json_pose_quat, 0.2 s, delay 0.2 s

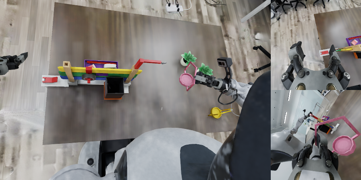R 351 -249 289, 29 96 -6, 48 -20 -85, 6. L 435 489 269, 81 -16 -56, -19 -98 0, 86. Camera 141 208 875, 24 -26 -94, -6 -96 26
{"right": {"position": [0.351, -0.249, 0.289], "rotation": [0.627, -0.722, -0.090, -0.279], "gripper": 0.006}, "left": {"position": [0.435, 0.489, 0.269], "rotation": [0.046, 0.880, -0.083, 0.466], "gripper": 0.086}}

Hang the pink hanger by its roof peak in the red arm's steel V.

{"right": {"position": [0.361, -0.193, 0.299], "rotation": [0.683, -0.655, -0.124, -0.299], "gripper": 0.000}, "left": {"rotation": [0.045, 0.880, -0.082, 0.466]}}
